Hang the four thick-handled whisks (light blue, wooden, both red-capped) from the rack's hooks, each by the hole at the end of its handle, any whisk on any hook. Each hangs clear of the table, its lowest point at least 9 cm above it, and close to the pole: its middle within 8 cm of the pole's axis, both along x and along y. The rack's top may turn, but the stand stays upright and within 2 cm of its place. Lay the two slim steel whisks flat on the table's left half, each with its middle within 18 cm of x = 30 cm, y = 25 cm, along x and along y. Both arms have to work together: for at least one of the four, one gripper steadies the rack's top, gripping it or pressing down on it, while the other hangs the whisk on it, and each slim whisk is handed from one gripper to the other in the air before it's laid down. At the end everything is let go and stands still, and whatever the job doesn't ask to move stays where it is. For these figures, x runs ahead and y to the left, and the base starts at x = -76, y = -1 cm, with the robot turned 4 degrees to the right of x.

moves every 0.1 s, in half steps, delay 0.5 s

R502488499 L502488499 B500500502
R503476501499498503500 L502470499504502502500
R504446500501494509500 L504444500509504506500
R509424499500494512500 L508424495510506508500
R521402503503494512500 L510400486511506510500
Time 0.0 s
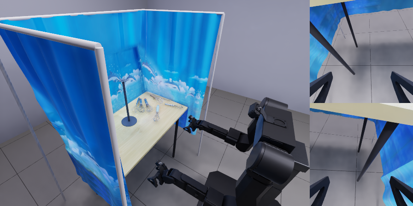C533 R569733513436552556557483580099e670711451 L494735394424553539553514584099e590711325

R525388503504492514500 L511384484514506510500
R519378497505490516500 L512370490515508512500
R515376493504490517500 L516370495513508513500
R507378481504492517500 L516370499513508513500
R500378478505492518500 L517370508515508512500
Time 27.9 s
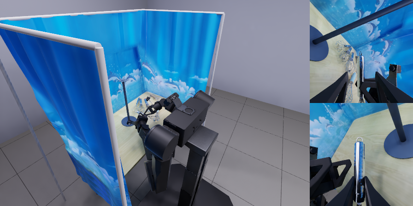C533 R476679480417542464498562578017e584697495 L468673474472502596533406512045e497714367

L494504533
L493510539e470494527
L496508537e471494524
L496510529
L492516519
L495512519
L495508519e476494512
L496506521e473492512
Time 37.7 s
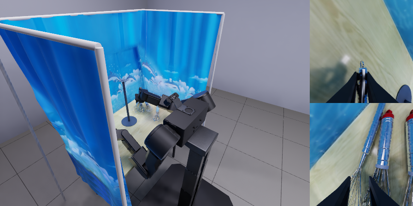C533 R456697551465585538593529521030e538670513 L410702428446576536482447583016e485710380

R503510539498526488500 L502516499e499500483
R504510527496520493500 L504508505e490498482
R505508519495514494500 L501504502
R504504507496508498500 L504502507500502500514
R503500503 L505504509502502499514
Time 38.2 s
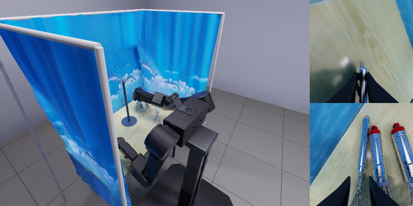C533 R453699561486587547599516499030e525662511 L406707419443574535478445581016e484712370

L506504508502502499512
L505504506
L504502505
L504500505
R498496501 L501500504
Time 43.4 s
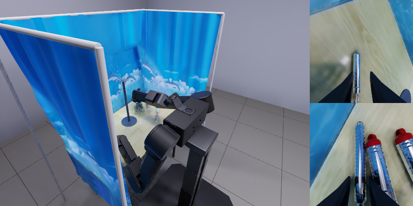C533 R453709568494588548599512492030e515655507 L411698416444575536477445580028e475709362

R500510497
R500500500
R500500500500500500500
hold
hold
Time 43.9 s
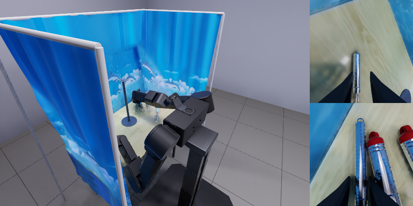C533 R452711568494588548599512491030e514655506 L411698416444575536477445580028e475709362

hold
R499502498500500500470
R502502499500500500470
R500502497500500500483
R500500500500498500484
R498496501500500500484
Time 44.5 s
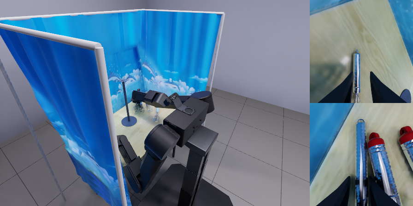C533 R452711568494588548599512491030e514654506 L411698416444575536477445580028e475709362

R501496504
R503504500
R502504499
hold
hold
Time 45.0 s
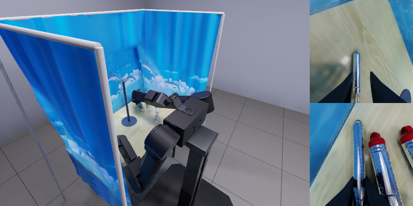C533 R452710568493588548599512492017e514654506 L411698416444575536477445580028e475709362

hold
hold
hold
R500492497 L508500509503504500518
R499484498 L515498519506508501518
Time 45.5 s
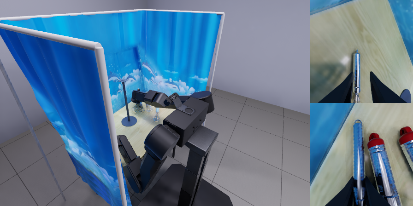C533 R452711568494588548599512491017e513654506 L411698416444575536477445580028e475709362

R502464496501496502490 L533496540513514497511
R507448496504494502490 L548498556517520496500
R508442491508488506490 L559496566520524496500
R524456478504486505490 L562498558517522496500e523508507
R523462474505484506490 L558500549516520495500e514504499
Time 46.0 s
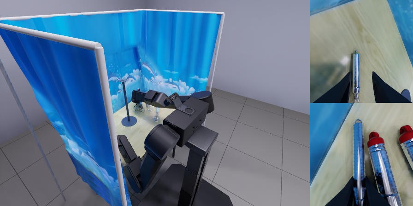C533 R452710567493589546599512490017e515655507 L412697417444574537478443580044e476709363

R521466460504482507490 L557494544512520496500
R524468447500478510490 L556488537513518494500
R530476439500476510490 L565486545515522493500
R522484464504484505490 L547496529509514492500e496498493
R520484461504484505490 L546494525508514494500e484494487
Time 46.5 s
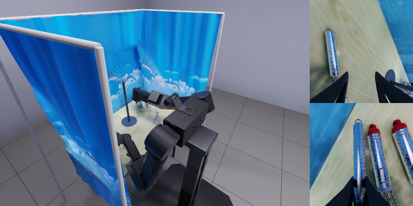C533 R454701560487590541599516497017e523660511 L423694432454567559492431572045e479710366

R528484446498482507490 L547484526507520496500
R538484435498476510490 L562474537513522494500
R530492455501482504490 L543480527510514497500
R526490450499484506490 L546480534512516495500e495498512
R529486437496480508490 L550480542513518494500e496498514
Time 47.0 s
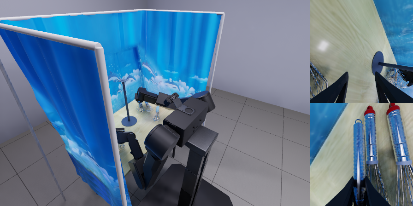C533 R459696548476591534597523508017e537666516 L434691441465562570498425566045e480710368

R538488430496476508490e559492521 L557476547515522496500
R530494452498484504490e543482521 L538482531512514495500
R530484457504484505490 L535488530509510495500
R531486441496480508490 L538492534510512497500e510502512
R537484425494476508490 L548490543513516494500e514502514
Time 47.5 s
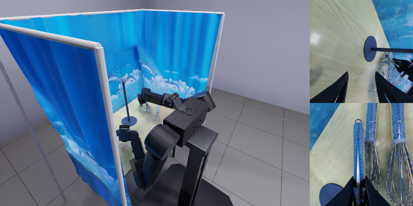C533 R466692535465590525593530520017e547668518 L446686449479557580505419559045e480710369

R532494451495486504490e537494511 L530494524506510498500
R525488451498484507490e533492509 L524496517505508496500
R528486443499480508490 L520498518506506498500
R529484425496476511490 L522498521506506495500
R522496448497484505490 L516504513503504495500e504500502
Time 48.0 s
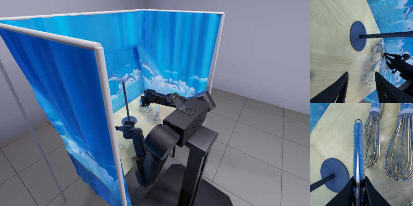C533 R471691523458589516588536531017e555667521 L454683456489550586508414551045e481710373

R515494449498484507490 L509508505e495500491
R510492440499480511490 L503508497
R509494420496476514490e512518490 L502508499
R503496415495476512490e504518489 L506506501
R495488421501476514490 L506506501
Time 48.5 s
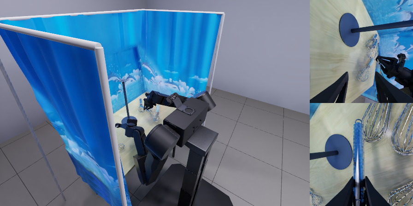C533 R477689508451587503580544541017e562670521 L459680461495544590511411544045e482711375

R490498412499474514490 L503504500
R496502436496482508490 L503504500
R499500442498484507490
R494498433500478510490
R491498414497474513490
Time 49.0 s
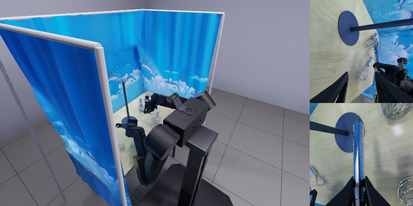C533 R477687495444583494569551551017e563673519 L459681461495545589511412545045e482711374

R498504434497482505490
R501504448498486504490
R500502453499486506490
R499502449498484507490
R503504456498488504490
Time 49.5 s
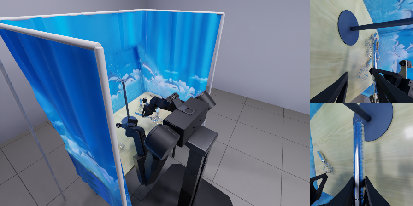C533 R473685481438577484555557560017e560679514 L459681461495545589511411545045e482711374

R504504463500490503490
R505502468500490503490
R506504472500492503490
R506504472500492503490
R506504469498492501490
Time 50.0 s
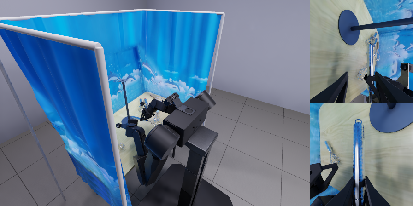C533 R471685470436573476545561565017e557683510 L459682461495545589511412545045e482711374

R506502469500492503490
R505502475501492502490
R508504481
R507502486
R505502488
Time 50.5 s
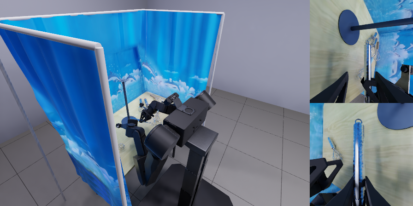C533 R470685466435571473541562567017e556685509 L459682461495545589511412545045e482711374

R505500488
R505500488
R505500491
R503500495
hold
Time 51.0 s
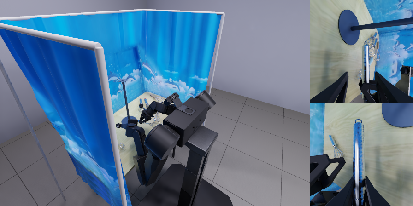C533 R470686465436571472540562567017e555685508 L459682461495545589511412545045e482711374

hold
hold
B496500500
B492500501
B487499501
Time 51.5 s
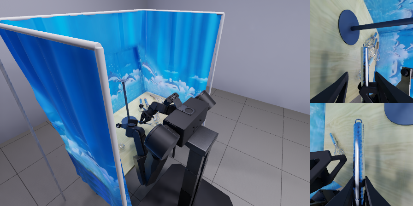C533 R471686463436571471538562568017e555685508 L459682461495545589511412545045e482711374

B484499500
B482499500
B482498500
B482499500
B482499500
B482499500
B481498500
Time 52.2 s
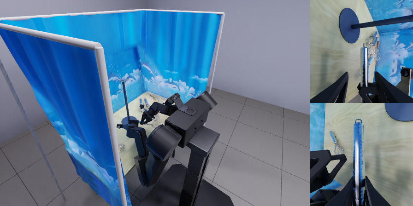C533 R474686461436571471538562568017e558685506 L462682459495545589511412545045e485711372

B486499500
B490499500
B495500500
hold
hold
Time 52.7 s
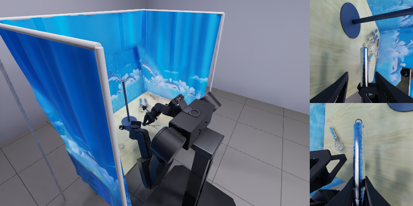C533 R478686458436571471538562568017e562685503 L466682456495545589511412545045e489711369

hold
L499500506
L500502513
L501506523
L504508533
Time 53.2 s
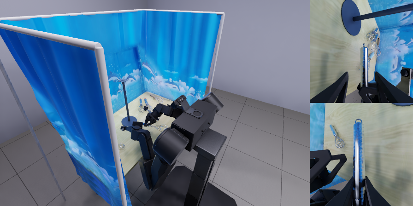C533 R480686457436571471538562568017e564685502 L468682455495545589510412545045e491711368

L504512536499502496500
L503510532
L499506527
L499500524
L498498523e485494507
L497498521e481494505
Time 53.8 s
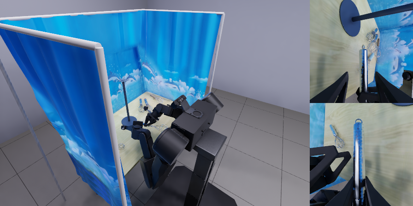C533 R480686457436571471538562568017e564685502 L469683459496545589510412546045e493711370

L493498516
L489502512
L493502514
L495498509
L495496507e486496501
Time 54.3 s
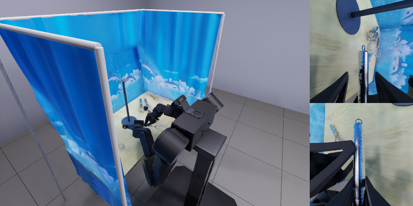C533 R480686457436571471538562568017e564685502 L470685464497545589509411545045e494711373

L497494505
L493492504
L488492502
L488492502
L493496501
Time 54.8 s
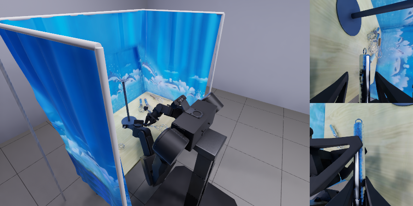C533 R480686457436571471538562568017e564685502 L469686465497546589509411546045e493711373

L496500501
hold
hold
hold
hold
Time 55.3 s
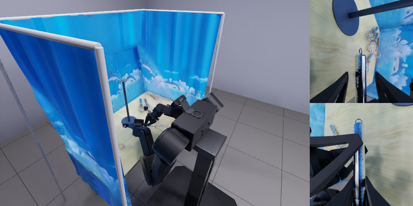C533 R480686457436571471538562568017e564685502 L469685466497545589510411545045e492710374

L500500500500500500460
L500500500500500500460
L500500500500500500469
L500498500500500500484
L500498500500500500484
L500498500501500502484
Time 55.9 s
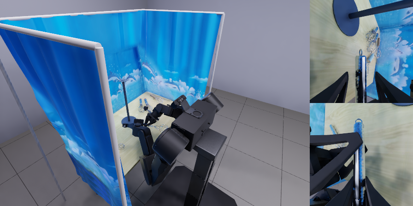C533 R480686457436571471538562568017e564685502 L469685466497545589510411545038e492710374

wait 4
R500500500500500500530
R500500500499500498530
R500500500500500500525
R498498501498502501506
hold
hold
hold
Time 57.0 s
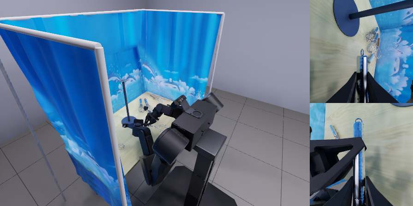C533 R480686457436571471538562568040e564685502 L469686466496545589510411545017e492710374

hold
hold
R507494505
R511488507
R518480522503502500500 L493506501496500501490
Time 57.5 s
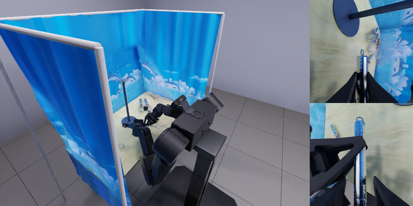C533 R480686456436571470538563568045e564685502 L469686466496545589510411545017e492710374

R521472532503502500500 L482512500493498504490
R519476562507510499500 L460524502484496508490
R511476579510514500500 L444530504478496511490e428474494
R505484563510512500500 L455520506484498508490e439476495
R498496564509512498500 L456524503482500510490
R493504573509516495500 L454534504478498511490
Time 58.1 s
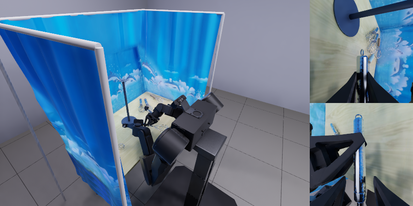C533 R483685458437572469540563567045e566684503 L468687466496546588510412547017e489709373

R492508594511522494500 L439536504475496513490
R494500565507514496500 L457522501485498510490
R494502565507514496500 L460524502484498508490
R491502574510514497500 L454530501479498509490
R491506596512520495500 L434530502475496513490
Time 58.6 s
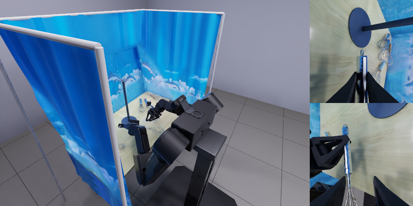C533 R485683469436574478546559566045e571680508 L458693466490558581514420559017e480706372

R494502572507516496500 L452518501482496510490
R493500568507514496500 L456516500482498507490e472478510
R494500578510516497500 L449516498479500509490e465470511
R495504598512522495500 L433516500476498512490
R497500569507516496500 L449508498482498510490
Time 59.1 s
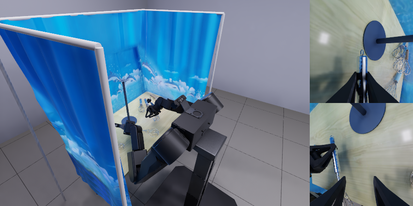C533 R483686486438578490557553563045e574677511 L446700466483570569519434572017e468700373

R496500568506514495500 L449504495482500507490
R494500578509516495500 L445502493478502508490
R495504598511520494500 L423496491473500512490
R499502568509514495500 L442492496484498508490
R499500568509516495500 L447496495484498508490
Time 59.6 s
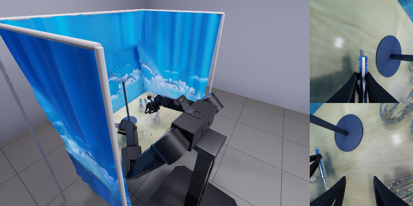C533 R482689500441580501565548559045e575674513 L434703466477579557522447582017e459692375

R497500578509516495500 L444500492478502508490
R495504595511520494500 L423494488472500510490
R499504568506514495500 L436486491482498510490
R499504565506514495500 L444492492484498508490
R497504575509516495500 L444502489478500508490
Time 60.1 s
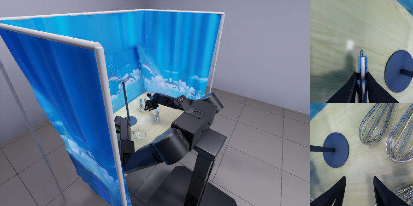C533 R480690514444582511573543554045e575671514 L424704465475586545526461588017e449682378

R494506588509518492500 L426498486472500510490e462428520
R498502561506512495500 L440486490484498508490e467438514
R497506559506512495500 L447490489486496509490
R492510566508514494500 L458506490485498504490
R492512582509518492500 L454512488481500505490
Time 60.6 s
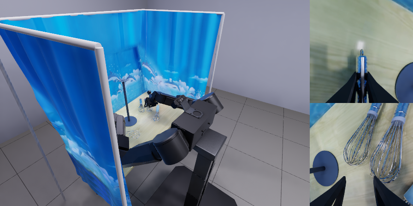C533 R479693530449583522581537547045e573669516 L412704464471591530530479593017e443672381

R493506555506512495500 L466498497488500505490
R496510552506512495500 L481500502494498502490
R492510566509512495500 L492510506
R492510579508516494500 L491518505494502502490e499486514
R497504557505512493500 L493512501e495484509
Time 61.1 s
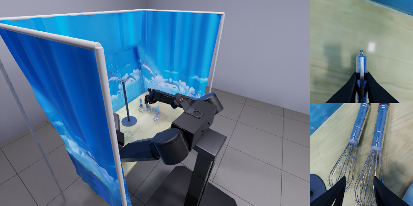C533 R478695547456584533587531538045e569666517 L400705461466593516531495595017e438663384

R497506557506512495500 L492510499
R493508568509514495500e461490496 L491510502
R498508554503512495500 L496510501
R498502538500510497500 L503514503
R502496540504510499500 L505514506
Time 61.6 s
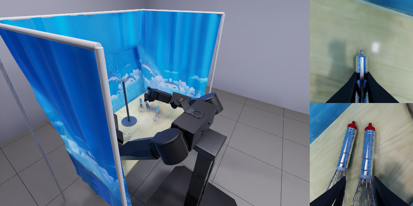C533 R477699560463584540592526530045e563664517 L398708461465593512531499595017e438660386

R497492528503506500500 L505512503
R497490513 L507510502
R498488507 L506510501500498497515
R498486507 L506510501500498497515
R498486507 L506510501500500497514
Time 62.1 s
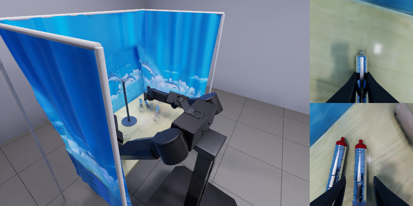C533 R476702570469583547595521525045e558663516 L395709461463592512531500595017e438660387

R498486507 L506508501
R498488507 L502504499
R499492506
hold
hold
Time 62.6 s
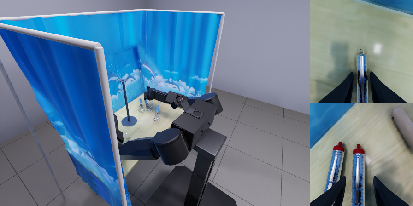C533 R476702571470583547595521524045e556662516 L396710461463592512531500595029e438660387

hold
L502492499
L503482500
L503460500
L501440502
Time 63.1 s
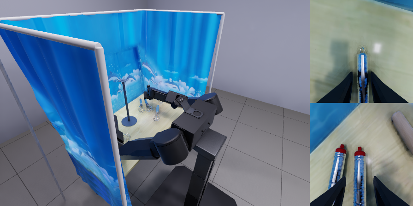C533 R476701572470582548595521524045e556661516 L396710461464593512531500595030e438660387

L503414510502504509500
L503398513503506513500
L504416515505508512500
L514426517505508512514e480444498
L523428515503508513514e481436502
L521412519502512519508
L526410525505512516500
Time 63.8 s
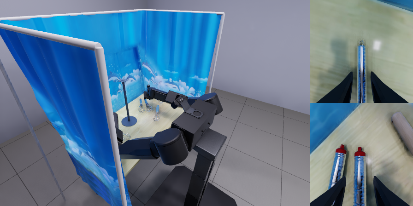C533 R476701572469582548595521524045e556661516 L400701461466593511530499595030e436656387

L530420524503512516500
L535424523503512516500
L524440519503508513500e493438511
L524438519505510512500e492432509
L525426518503512516500
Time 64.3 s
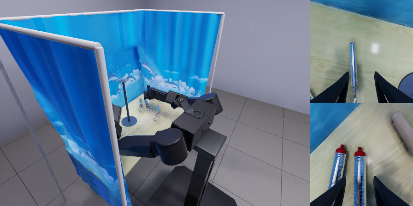C533 R476701572469582548595521524045e556661516 L406686466461591516535498594043e433644388

L533416522506514513500
L524440514503512510500
L527442514502514509500e500442503
L533436512502516509500e500432500
L530408514507518515500
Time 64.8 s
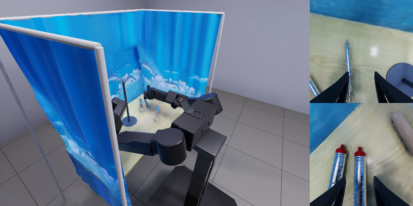C533 R476701572469582548595521524045e556661516 L412673470455587521540499592043e432633391

L520432509506512511500
L525444505504512507500
L529438504502514506500
L532416507505518509500e505424491
L521432506505514509500e505432491
